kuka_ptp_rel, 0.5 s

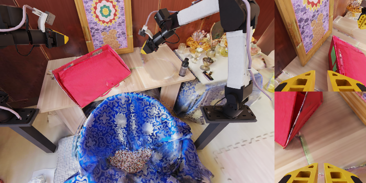R joints 33 119 85 -24 -36 -35, 365 -112 92, 5 73 -68, 98 -16 -10, 6. L joints -29 62 33 7 16 1, 293 254 205, 66 -67 -35, -69 -72 7, 14. Camera -314 -62 507, 67 -2 -74, -2 -100 1

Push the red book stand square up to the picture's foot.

R: PTP_REL {A1 1.81, A2 10.65, A3 11.21, A4 -2.82, A5 -4.48, A6 -6.99}
R: GRIP(5.1)
L: PTP_REL {A1 -11.19, A2 -10.25, A3 0.27, A4 -16.43, A5 -11.43, A6 -4.21}
L: GRIP(12.4)
